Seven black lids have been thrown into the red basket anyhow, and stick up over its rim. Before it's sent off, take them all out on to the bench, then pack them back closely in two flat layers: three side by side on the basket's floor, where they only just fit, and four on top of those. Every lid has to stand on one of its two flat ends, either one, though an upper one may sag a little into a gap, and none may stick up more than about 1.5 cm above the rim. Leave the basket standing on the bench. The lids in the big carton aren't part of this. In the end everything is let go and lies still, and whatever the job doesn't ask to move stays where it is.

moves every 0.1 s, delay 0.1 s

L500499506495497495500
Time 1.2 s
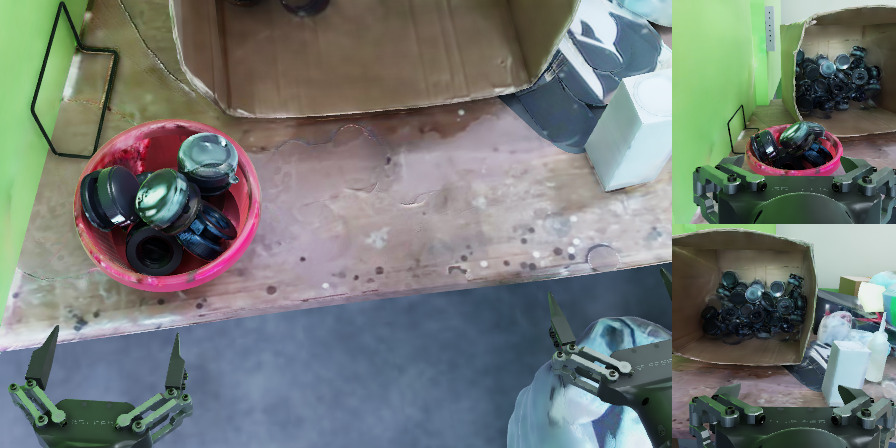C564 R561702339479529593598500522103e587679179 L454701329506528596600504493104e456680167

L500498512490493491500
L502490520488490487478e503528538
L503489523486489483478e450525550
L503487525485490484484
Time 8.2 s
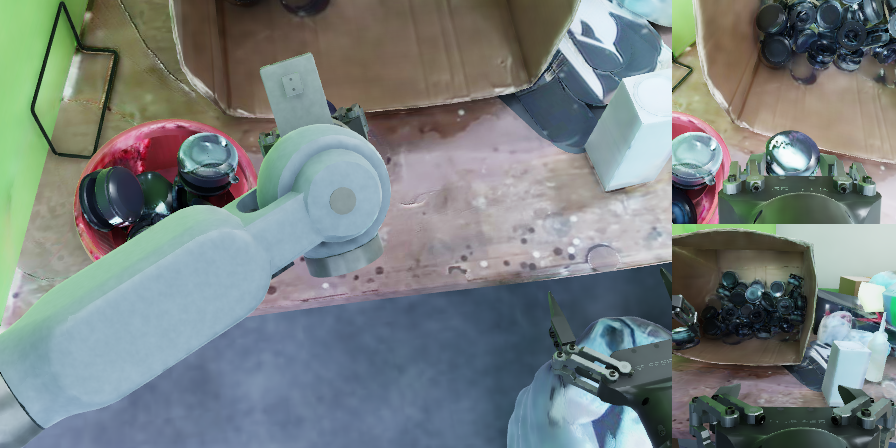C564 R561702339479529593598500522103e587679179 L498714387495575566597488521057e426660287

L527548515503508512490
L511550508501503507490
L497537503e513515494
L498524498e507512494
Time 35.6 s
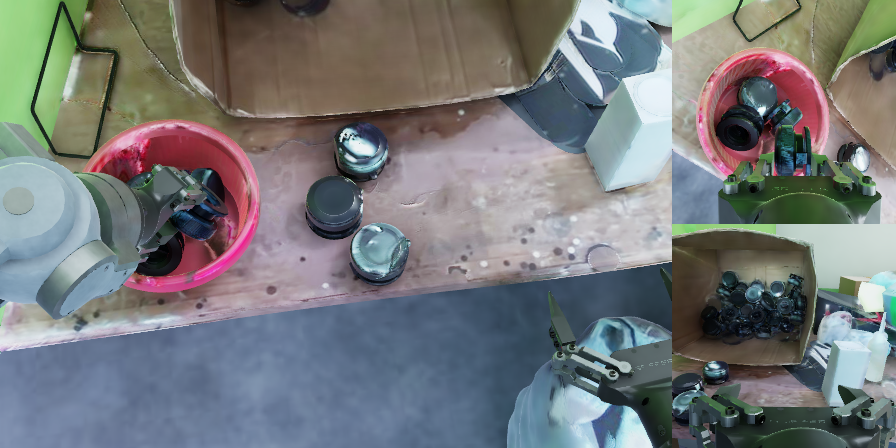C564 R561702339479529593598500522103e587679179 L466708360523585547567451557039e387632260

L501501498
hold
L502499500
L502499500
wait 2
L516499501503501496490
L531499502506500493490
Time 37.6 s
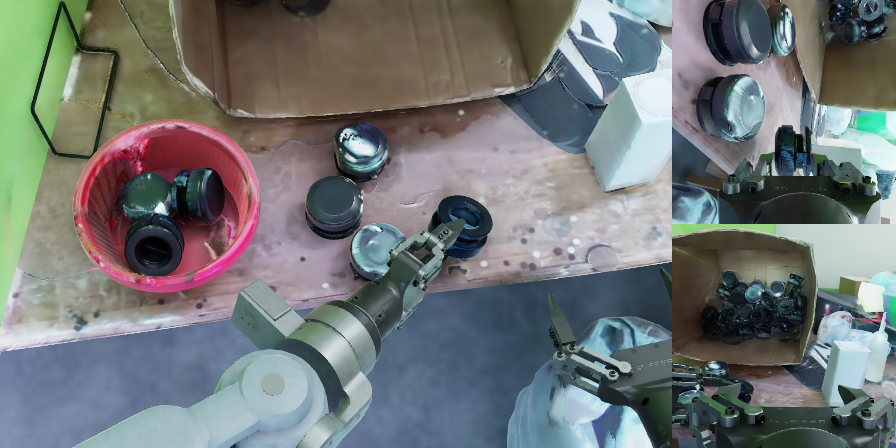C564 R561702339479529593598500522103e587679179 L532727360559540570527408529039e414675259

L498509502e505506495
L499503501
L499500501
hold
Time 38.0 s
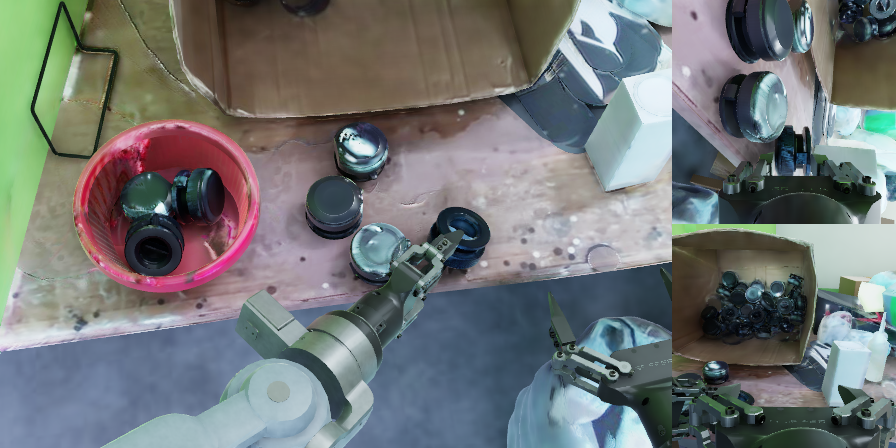C564 R561702339479529593598500522103e587679179 L532731360559540570527408530039e416678257

hold
L499500501500499499516
L499500501500500500516
L499500501500500500513
hold
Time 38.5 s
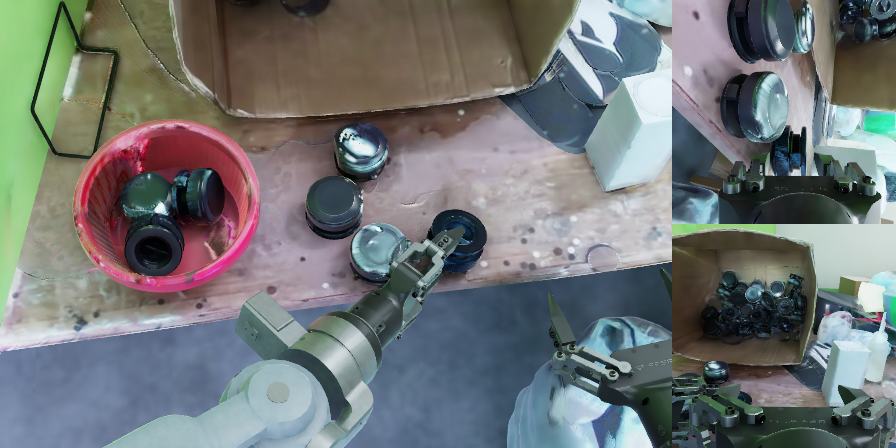C564 R561702339479529593598500522103e587679179 L532731360559540570527408530051e416678257

hold
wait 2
L494500493
L489500486
L488486483
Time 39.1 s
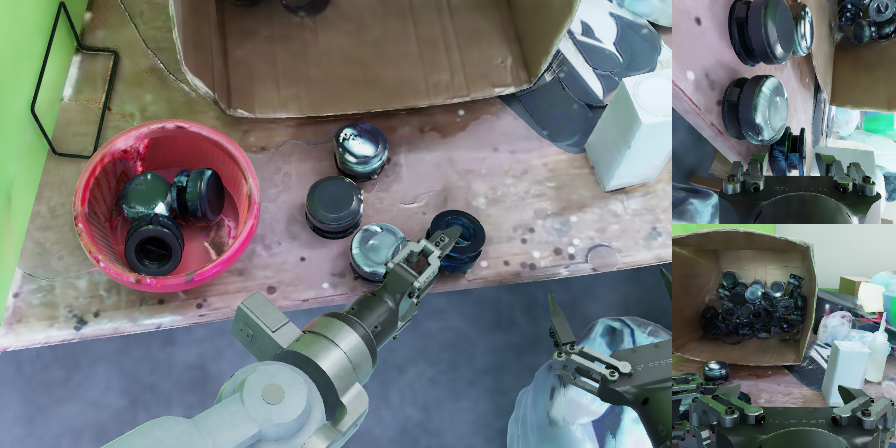C564 R561702339479529593598500522103e587679179 L530731359559540570527408530053e414677256

L492469485
L488466494503509508500
L483471501506517516500
L476481507508519520514e477469510
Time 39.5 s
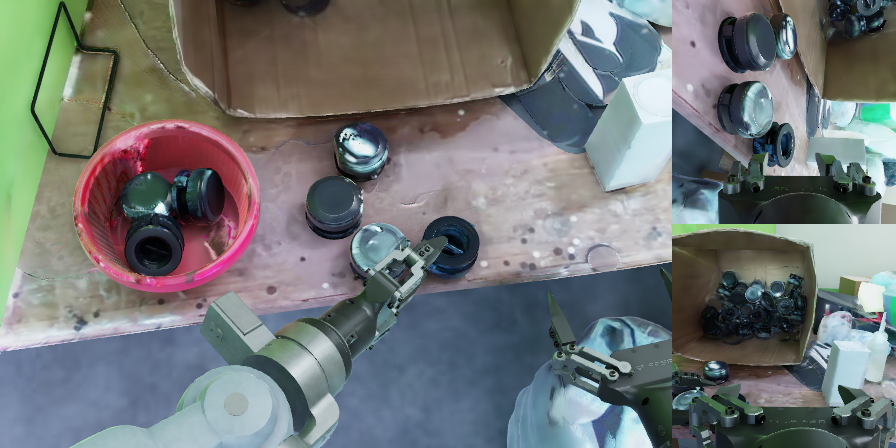C564 R561702339479529593598500522103e587679179 L524722355562543566537410525053e406670255

L478492504507520520514e484474509
L477497504506519519510
L473496507507518520500
L475498505507518520500
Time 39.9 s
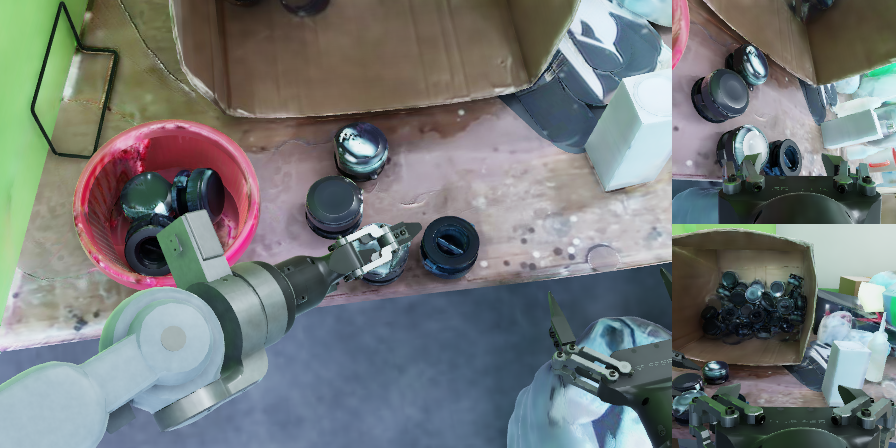C564 R561702339479529593598500522103e587679179 L516718356565555552564423500067e399658260

L475498505506519520500
L475498505506519520500
L474496507507518519500
L475497505507519519500
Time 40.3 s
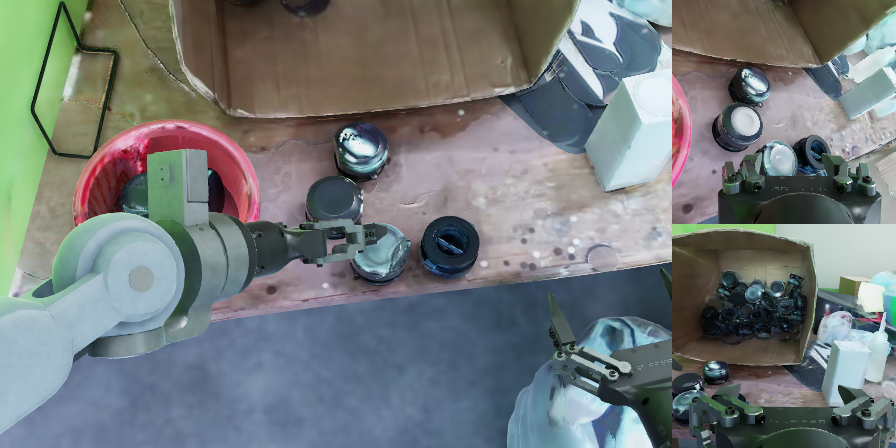C564 R561702339479529593598500522103e587679179 L506717358561568541579446472067e396648266

L475497505506519520500
L475496506506518520500e499466519
L477496506507519519500e500454523
L475497505507520520500
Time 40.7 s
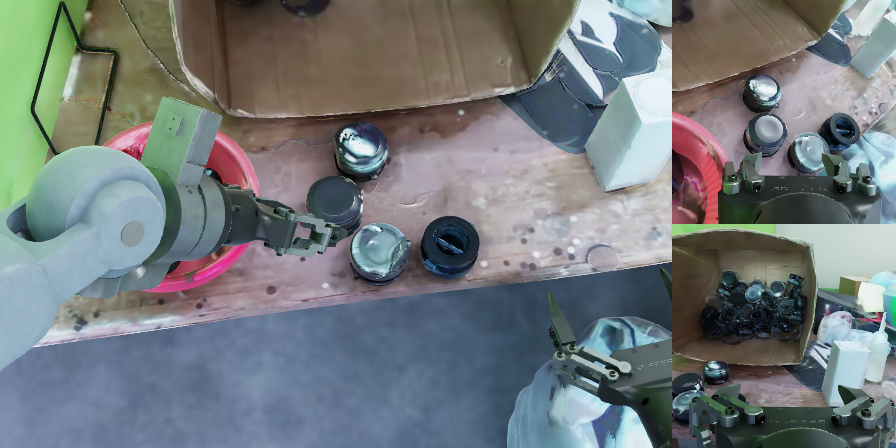C564 R561702339479529593598500522103e587679179 L496716360551580533579473444067e396636272

L474497505506519520500
L475496505506519520500
L474496506507519520500
L475496505507519520500
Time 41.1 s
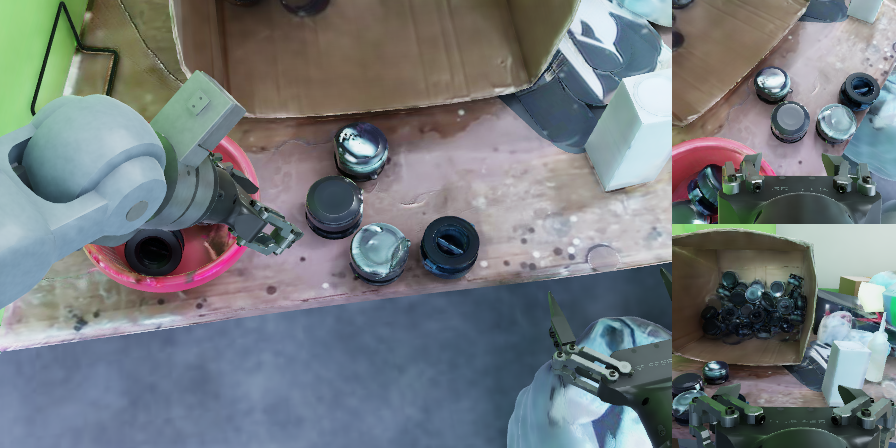C564 R561702339479529593598500522103e587679179 L486715362535589529563501422067e399616281

L475497504506519520500e514460513
L477497503506520520500e516460513
L476496504506520520500
L477497503506519519500
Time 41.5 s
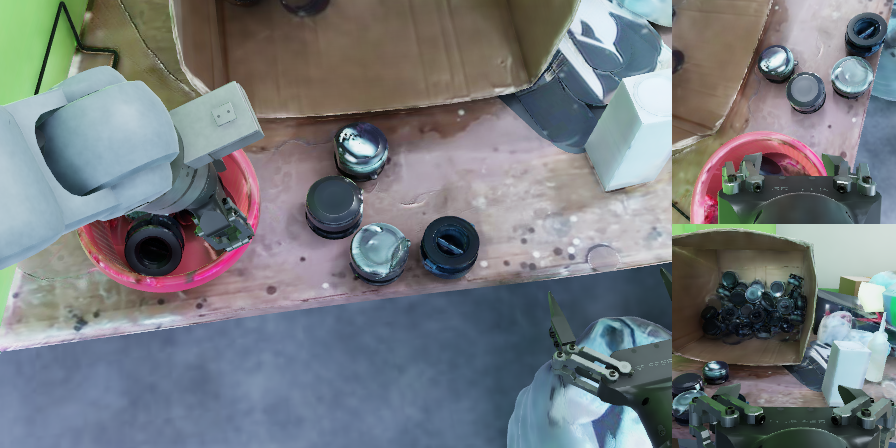C564 R561702339479529593598500522103e587679179 L476714364517593532534524409067e404601286

L477496503506519519500
L482498501505517516500e522465508
L486498501504514513500e523466508
L490498501502507508500
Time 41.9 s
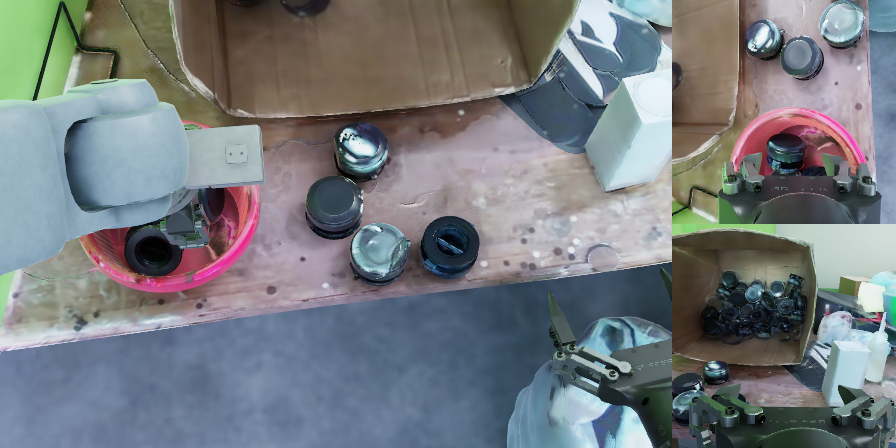C564 R561702339479529593598500522103e587679179 L468713366503593538503538407067e411590288

L497500500
hold
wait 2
L499498500505502501500
L499495501510504501500
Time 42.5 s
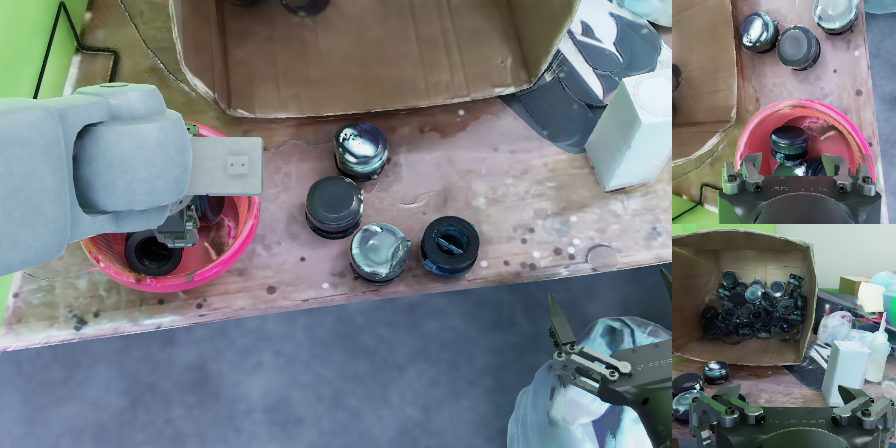C564 R561702339479529593598500522103e587679179 L466713367501592540498540409067e413586289

L499492498514509503500
L499489498518514505500e496487490
L500493495508519507500e510474497
L500496494497522509500
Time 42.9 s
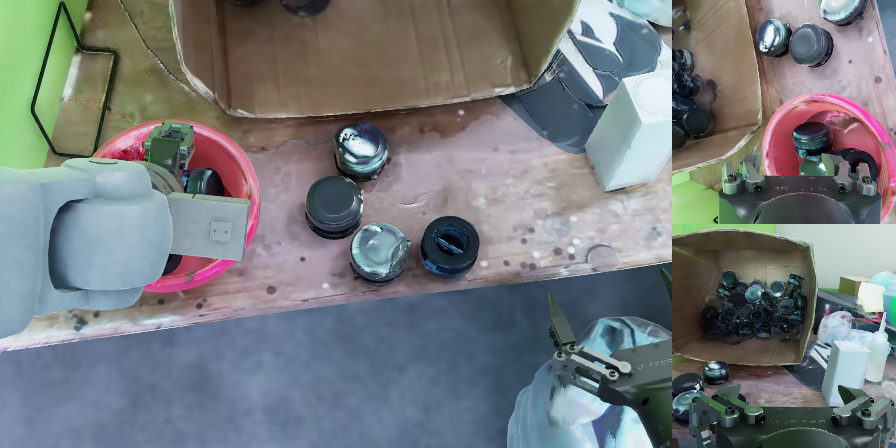C564 R561702339479529593598500522103e587679179 L465709367505582558482557420067e411583286

L498494503491521510500
L494497503487519510500
L491498508485517509500
L487500510483515508500
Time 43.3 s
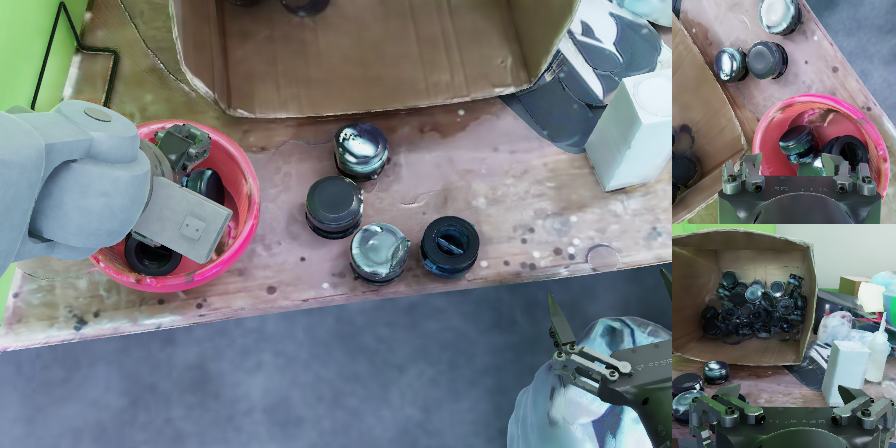C564 R561702339479529593598500522103e587679179 L465709365509590542450540423067e420574288

L481504515480512506500
L475507518479509504500
L470509523479504502500
L469510525479500500500
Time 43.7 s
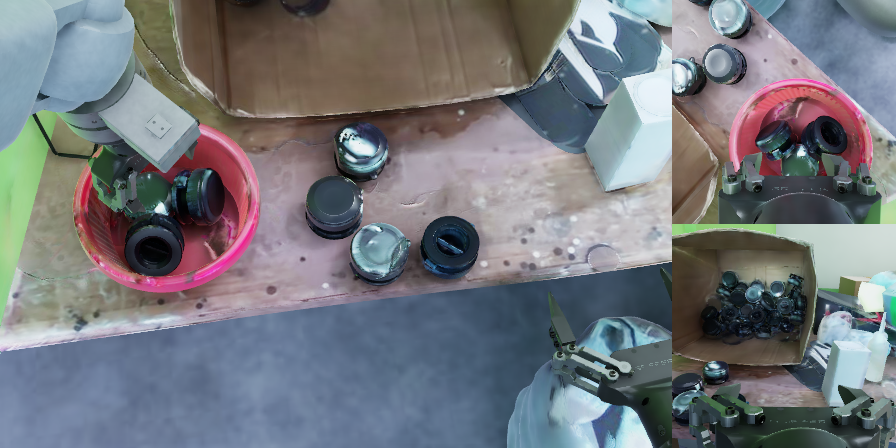C564 R561702339479529593598500522103e587679179 L458712368506599509435511425067e430579296

L475508524485499500500e511559524
L480505520491499501500e507551515
L492501512496499499500
L498500507
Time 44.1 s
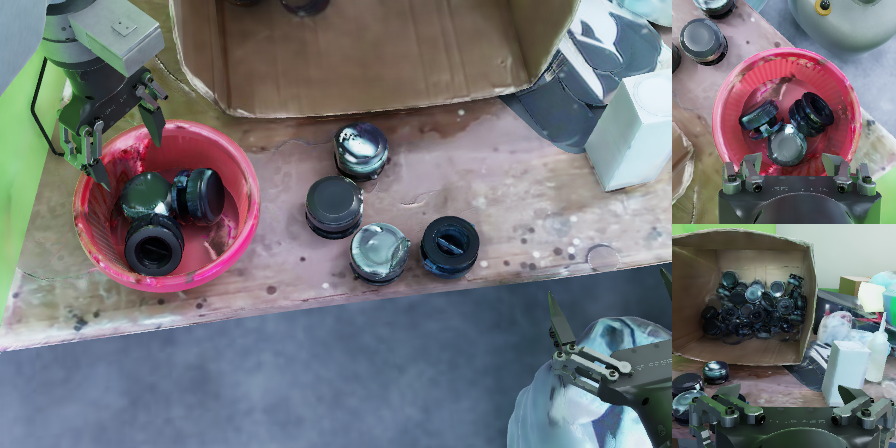C564 R561702339479529593598500522103e587679179 L450715374505599488434494425067e435598304

L499499502
hold
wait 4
L502515498502499500500
L503529497504497499500
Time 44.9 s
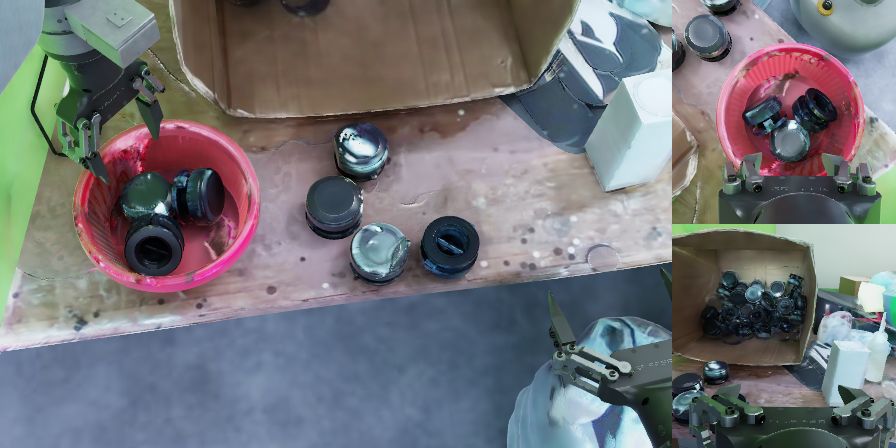C564 R561702339479529593598500522103e587679179 L450715376506599489435495424067e435601305

L502534492502497499500
L501529493e491516498
L501522497501499500500e492516498
L503517498
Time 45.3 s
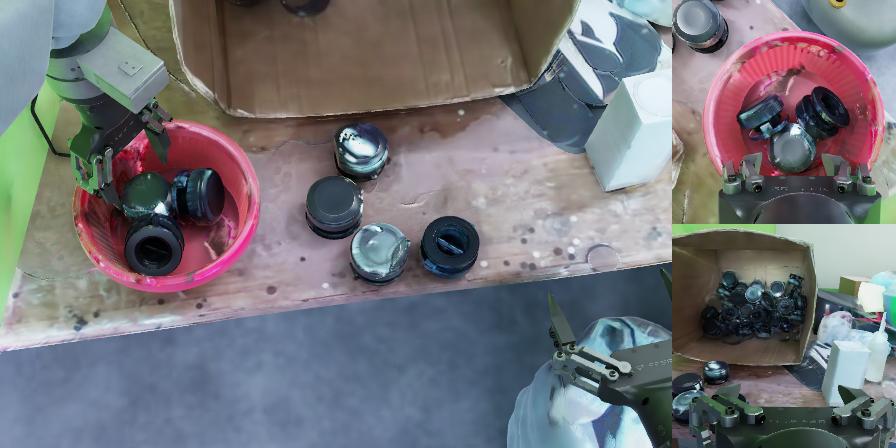C564 R561702339479529593598500522103e587679179 L451727374507599492437498422067e433605304

L502513499
L502511499501499500500
L501508501
L500507499
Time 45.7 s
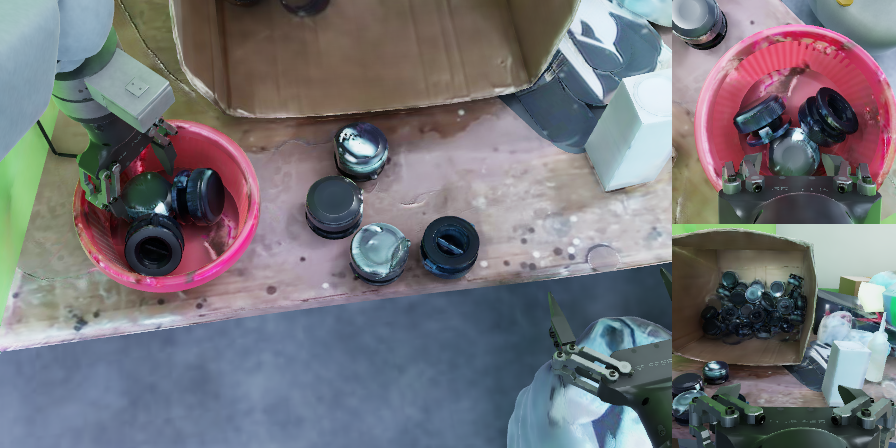C564 R561702339479529593598500522103e587679179 L451732374508599493438500421067e432608304

L500507500
L500508500e497510499
L500508500e497511499
L501507500
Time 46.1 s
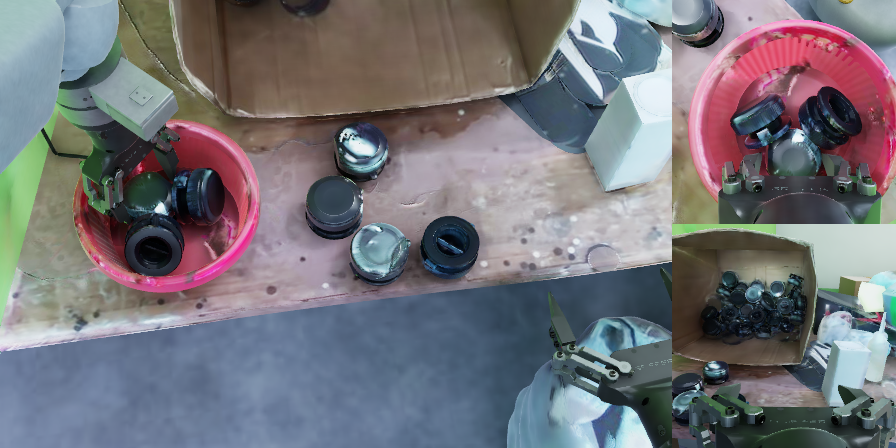C564 R561702339479529593598500522103e587679179 L452735373508599493438500421067e432610304

L500503501500500500479
L500500501500500500479
L501500501500500500485
L501500501500500500488
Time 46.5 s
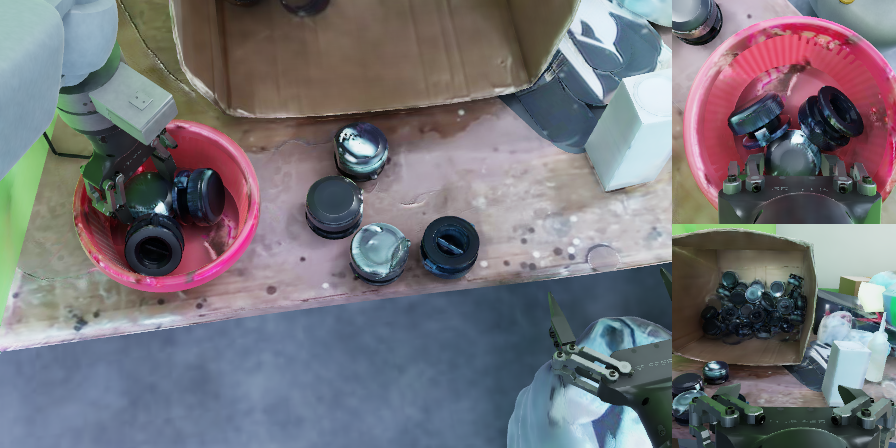C564 R561702339479529593598500522103e587679179 L451736373508599493439500421059e431612304

L501500500500500500488
L501500500500500500488
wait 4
L499489503
L499479506
L498467510
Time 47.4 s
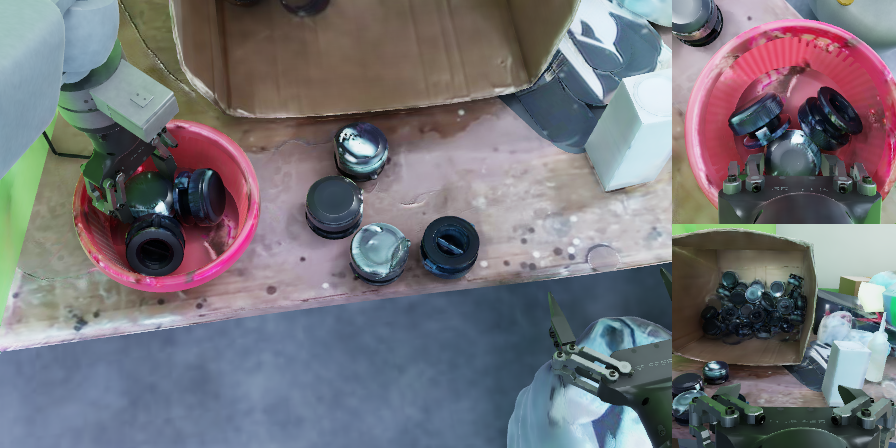C564 R561702339479529593598500522103e587679179 L452734373508599493439499421059e431611304

L496463511
L496457508
L498453504e487479491
L499470502e488489493
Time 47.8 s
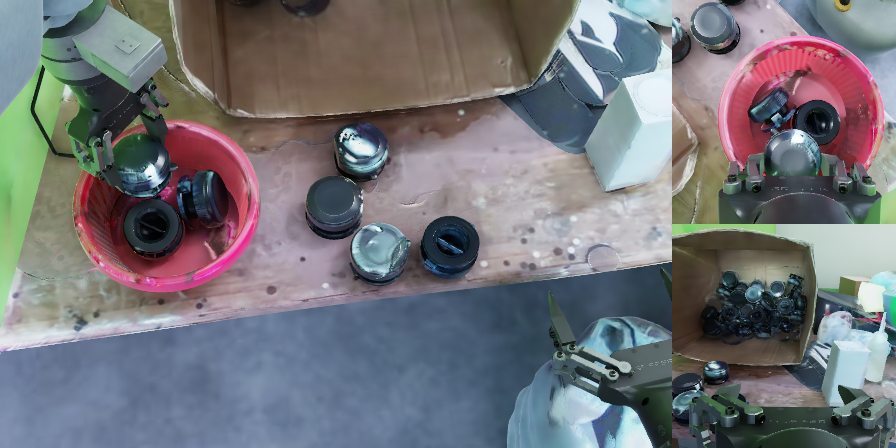C564 R561702339479529593598500522103e587679179 L451718376508599493439499421059e430604303

L501491501
L499502498
L498502499
L498501500
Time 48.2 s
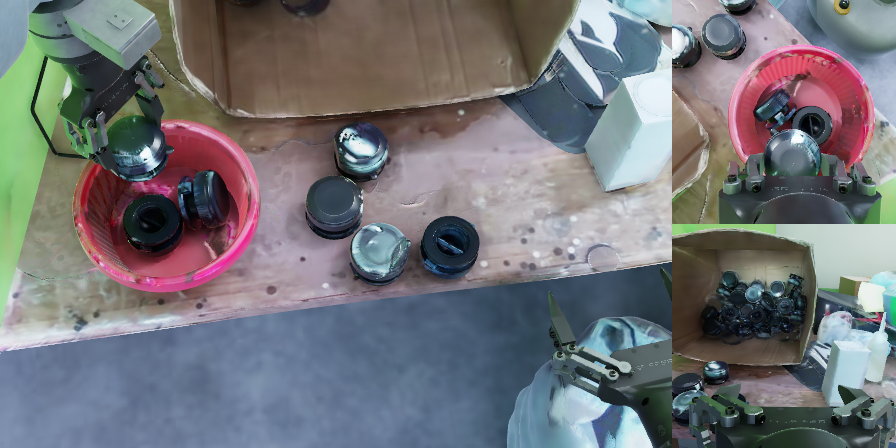C564 R561702339479529593598500522103e587679179 L451713377508599493438500421059e428601302

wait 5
L511496495500502500490
L522492489500504500490
L541487482501507500490
L553486476501509500490
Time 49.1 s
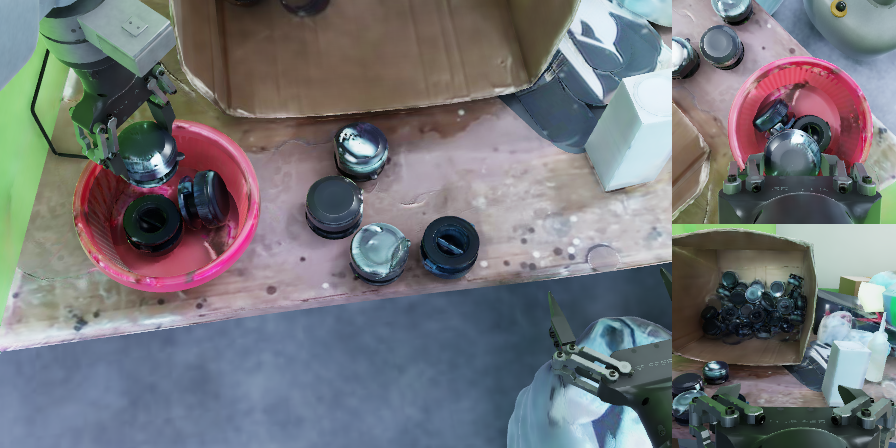C564 R561702339479529593598500522103e587679179 L456712374507600493436499423059e428599301

L561495472500511500490
L561504471500511500490
L557518471500510500490e509507506
L553526474501510500490e510516508
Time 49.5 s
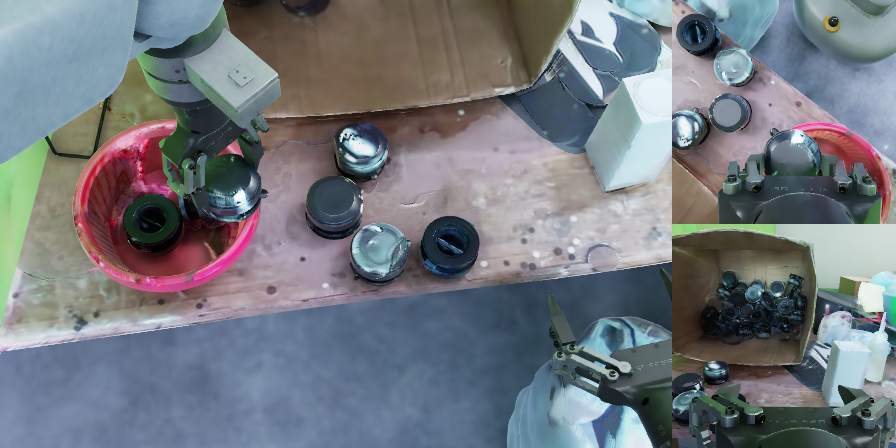C564 R561702339479529593598500522103e587679179 L478711363505600494427500432059e431593302

L545538476500508499490
L536544480499506499490
L517545489
L504545496e504537505
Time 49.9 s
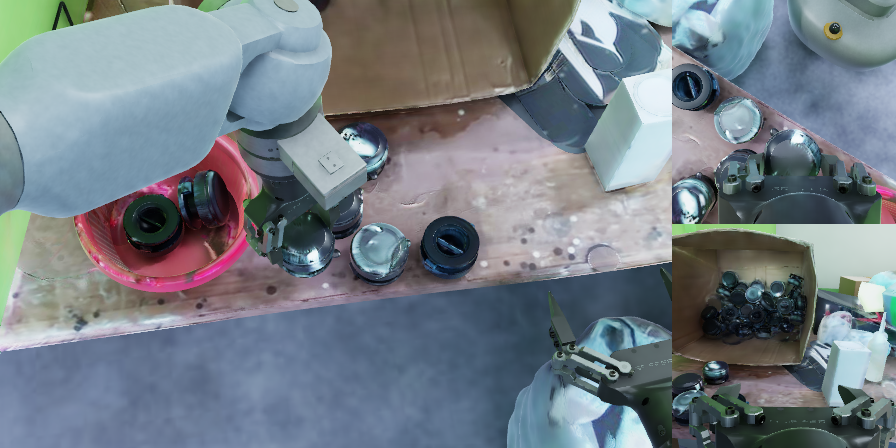C564 R561702339479529593598500522103e587679179 L494726354506600494420501440059e436601305

L497531501e498531502
L501518499
L502505502
L502502502
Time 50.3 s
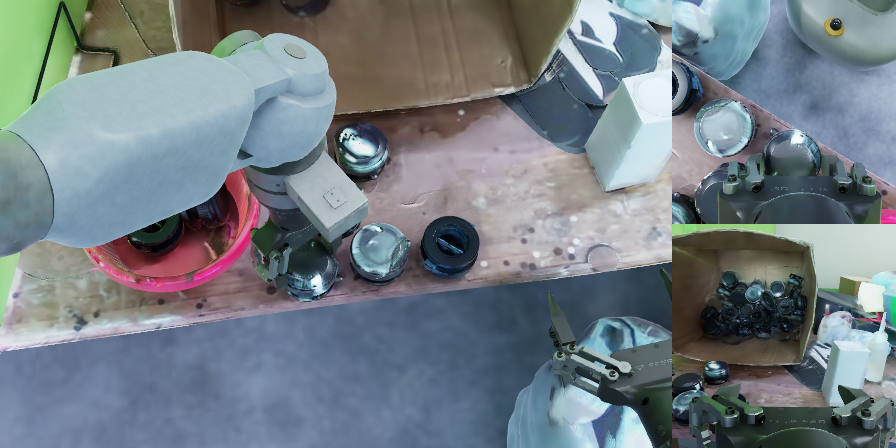C564 R561702339479529593598500522103e587679179 L493737354505600493420500440059e437611306

L502502500
L501502500
L501502499
L501502499
L501502499
L501502499
L501502499
L501502499
L501502499
L501502499
L501502499
L501502499500500500516
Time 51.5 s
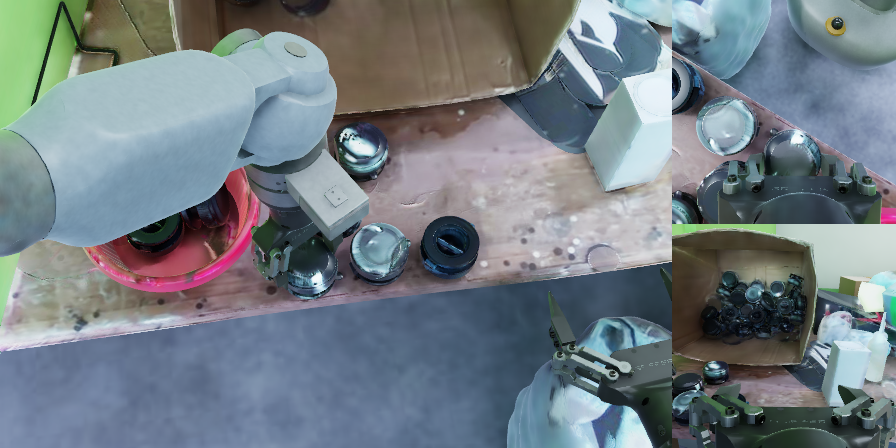C564 R561702339479529593598500522103e587679179 L494737354505600493420500440059e437611306

L501502499500500500516
L501501499500500500512
hold
hold
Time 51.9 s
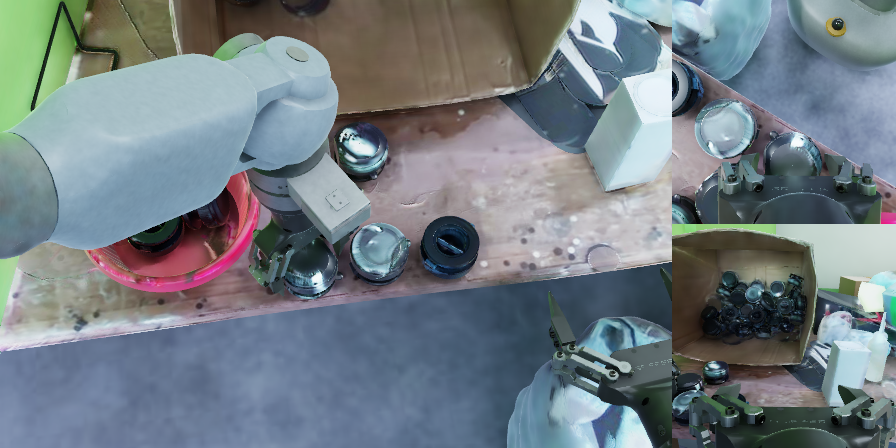C564 R561702339479529593598500522103e587679179 L494738354506600493420500440073e437612306

hold
hold
L499486501
L498472501
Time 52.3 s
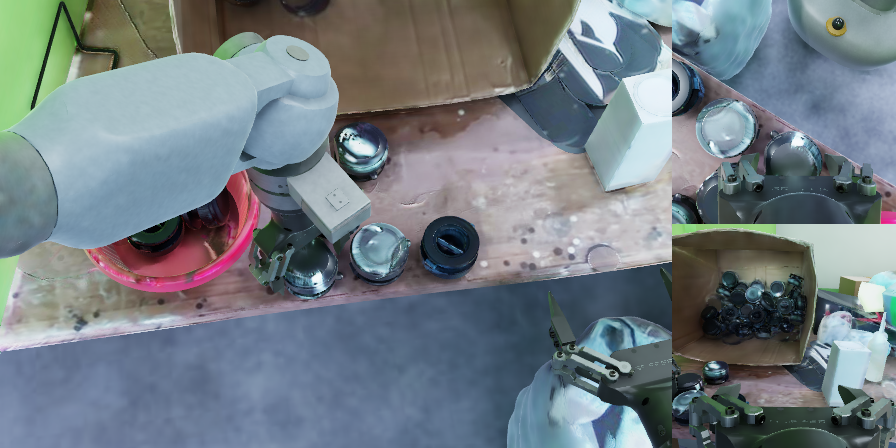C564 R561702339479529593598500522103e587679179 L494737354505600493420500440073e437610306

L485456506501492502500
L474449509502484504500
L463453512502477505500e471481484
L459460511502474505500e473488484
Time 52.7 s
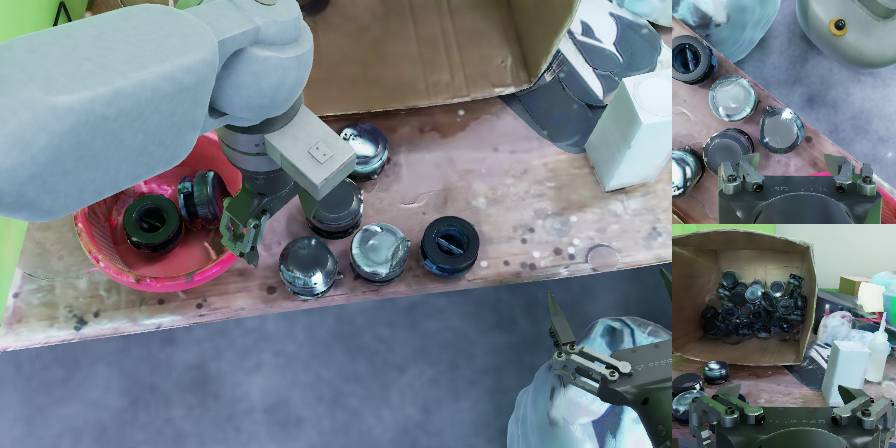C564 R561702339479529593598500522103e587679179 L486720357502600496432498427073e431601303

L456476510502473505509
L456485512502473506509
L456500510501474506506
L454510511502474506500
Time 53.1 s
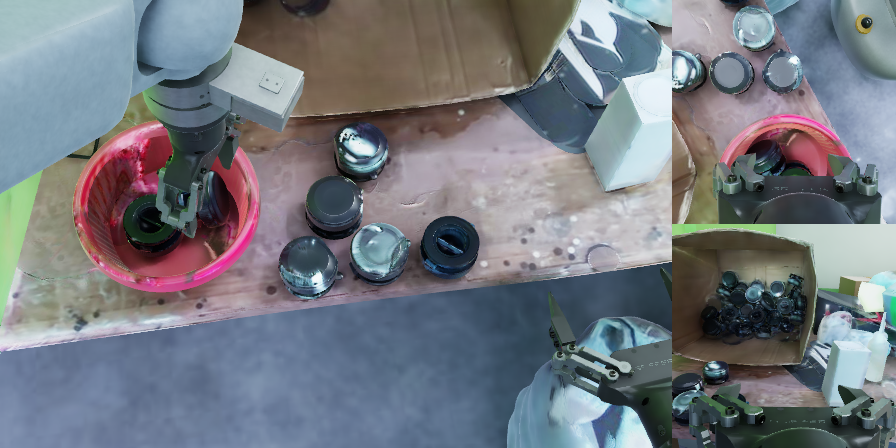C564 R561702339479529593598500522103e587679179 L468711362494600498465497406081e423598299

L465513508501480504500
L476511505500486503500
L489505503500493501500
L497502501
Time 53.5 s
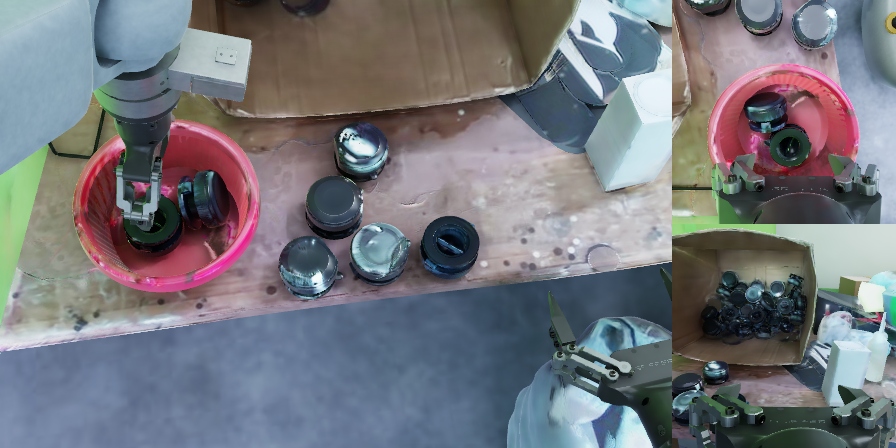C564 R561702339479529593598500522103e587679179 L456715366489599498490497401081e421601298

hold
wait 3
L500507499501493499500
L499514499501486498500
L497517498501484497500
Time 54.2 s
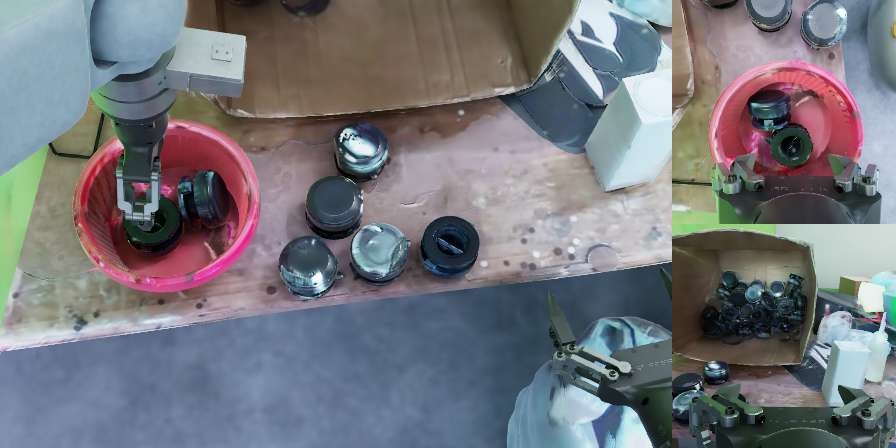C564 R561702339479529593598500522103e587679179 L455717366490600498498498400081e420602298

L497516500501483497500
L497515500501483497500
L498516500501484497500
L497517500501484497500e504495503
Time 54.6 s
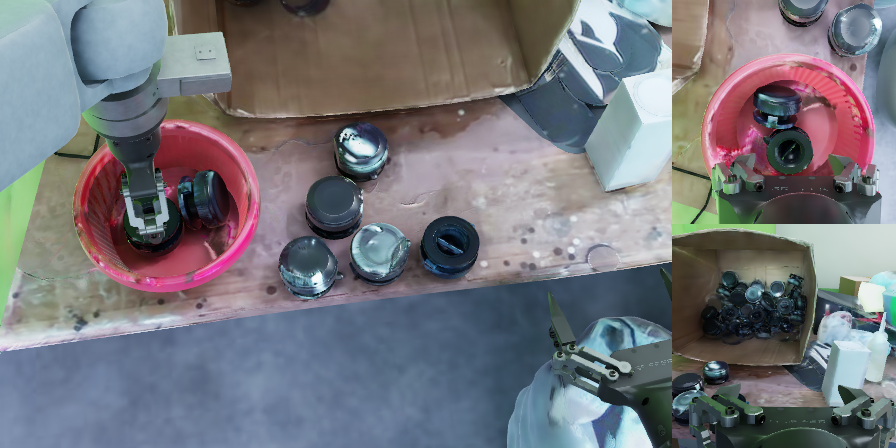C564 R561702339479529593598500522103e587679179 L454723366495600497522499402081e418608297

L497518500501483497500e512484507
L492516502501490500500
L493514502501496501500
L499514500
